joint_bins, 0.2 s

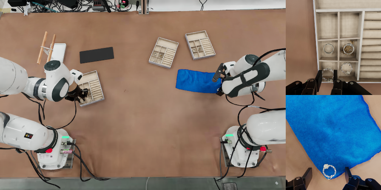R joints -3 2 12 -172 1 174 -49, 303 -475 16, 0 0 -100, 84 -55 0, 68. L joints -18 -8 -11 -174 -17 161 -29, 237 401 41, -11 -3 -99, 30 -96 0, 26. Camera -113 14 1035, 35 1 -93, -1 -100 -1

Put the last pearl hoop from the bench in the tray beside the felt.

128 128 128 128 128 128 128 194 128 128 128 128 127 129 128 1
